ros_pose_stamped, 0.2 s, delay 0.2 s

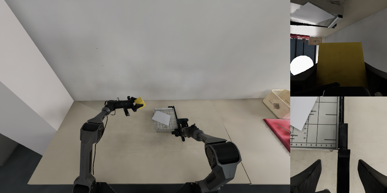R 344 -263 21, 44 2 -90, 4 -100 0, 64. L 535 38 145, 35 -88 -30, 92 39 -7, 57. Camera -87 -21 863, 69 2 -72, 0 -100 -3
right_pose: {position: {x: 0.3442, y: -0.2634, z: 0.0208}, orientation: {x: -0.974, y: -0.020, z: -0.226, w: 0.004}}
right_gripper: {position: 0.0635}
left_pose: {position: {x: 0.5347, y: 0.0383, z: 0.1450}, orientation: {x: 0.427, y: 0.686, z: -0.350, w: 0.475}}
left_gripper: {position: 0.0569}

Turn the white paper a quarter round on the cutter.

right_pose: {position: {x: 0.3638, y: -0.2515, z: 0.0789}, orientation: {x: -0.984, y: 0.023, z: -0.176, w: -0.005}}
right_gripper: {position: 0.0753}
left_pose: {position: {x: 0.5348, y: 0.0385, z: 0.1451}, orientation: {x: 0.426, y: 0.686, z: -0.350, w: 0.475}}
left_gripper: {position: 0.0461}
